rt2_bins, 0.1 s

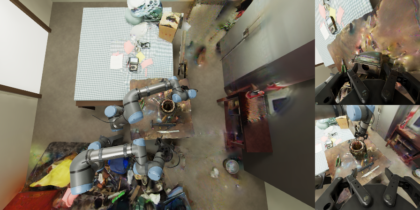R 595 156 424, 9 61 -78, 99 -14 0, 87. L 552 573 157, -38 1 -93, 93 -4 -38, 84. Camera 480 245 1391, -5 14 -99, 94 35 0

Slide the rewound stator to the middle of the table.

0 128 128 128 128 128 128 0 127 128 129 128 128 128 13
